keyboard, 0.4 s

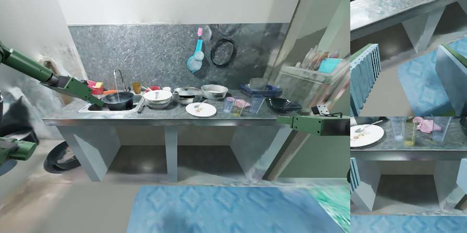R 435 242 372, 1 42 91, 100 0 -1, 86. L -342 209 469, 27 77 58, 91 0 -42, 49. Base. Head 0 31. Camera 445, -1 52 86, 100 1 0

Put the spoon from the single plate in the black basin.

L> x1 B 20 4 -0.3
